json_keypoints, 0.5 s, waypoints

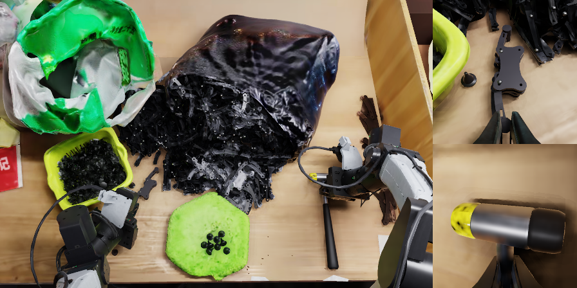R 332 -253 17, 13 38 -92, -2 -92 -39, 11. L 295 207 30, 74 -35 -58, -42 -91 2, 10. Camera 42 30 890, 43 -2 -90, -2 -100 1
{"right": {"points": [316.6, -298.6, 126.8, 332.3, -238.7, 22.8, 331.7, -267.1, 10.9]}, "left": {"points": [206.0, 248.9, 99.0, 288.4, 193.7, 29.8, 300.7, 220.7, 29.4]}}

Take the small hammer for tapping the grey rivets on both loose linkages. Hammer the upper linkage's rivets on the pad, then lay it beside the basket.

{"right": {"points": [316.7, -266.4, 203.5, 334.1, -223.3, 92.4, 337.3, -242.4, 87.3]}, "left": {"points": [229.8, 236.0, 175.4, 293.3, 169.9, 97.3, 306.3, 185.2, 97.5]}}
